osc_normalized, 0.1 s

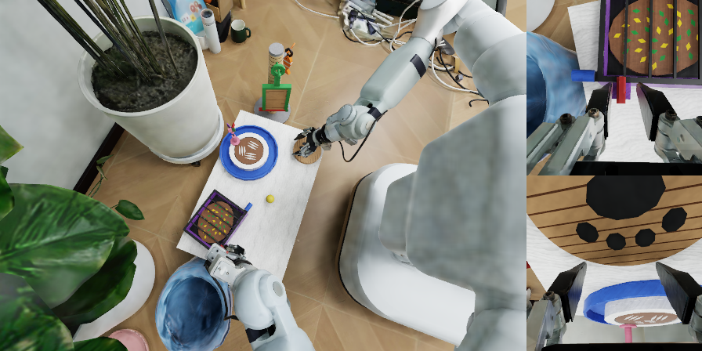R 358 -203 239, 53 7 -85, -14 99 0, 65. L 470 256 346, 49 -12 -87, -25 -97 -1, 23. Camera 357 189 1068, 10 -27 -96, -94 -33 0

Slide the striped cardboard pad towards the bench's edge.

[-0.028, -0.004, -0.002, 0.000, 0.000, 0.000, -0.33, 0.000, 0.000, 0.000, 0.000, 0.000, 0.000, 0.53]
